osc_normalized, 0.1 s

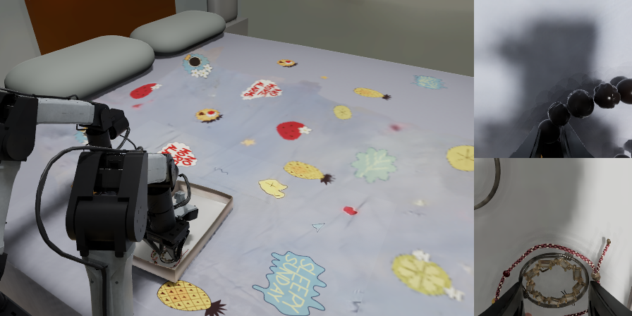R 305 -34 290, -3 -5 -100, 6 -100 5, 46. L 407 275 287, -2 0 -100, -86 -52 2, 15. Camera -119 -486 976, 70 43 -57, 52 -85 0

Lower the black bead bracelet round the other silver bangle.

[0.003, 0.000, 0.026, 0.000, 0.000, 0.000, -0.08, 0.005, -0.017, 0.086, -0.001, -0.001, 0.061, 0.86]
